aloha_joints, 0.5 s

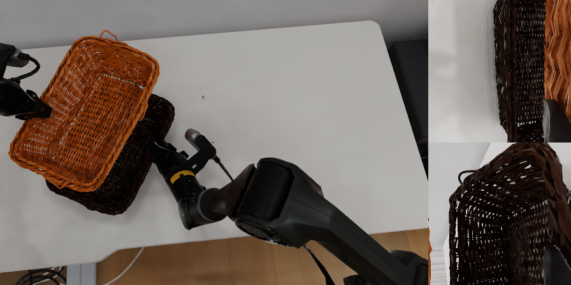R joints 60 142 -69 47 -50 51, 361 77 101, 83 33 -45, -28 -46 -85, 13. L joints 13 110 -81 -30 63 50, 401 289 240, 13 -41 -90, -47 -83 30, 13. Camera 10 -6 949, 37 -4 -93, -11 -99 0
[0.219, 1.919, -1.414, -0.529, 1.105, 0.873, 0.13, 1.040, 2.472, -1.200, 0.820, -0.868, 0.889, 0.13]

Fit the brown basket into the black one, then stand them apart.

[0.219, 1.919, -1.414, -0.529, 1.105, 0.873, 0.00, 1.033, 2.472, -1.197, 0.807, -0.884, 0.901, 0.00]
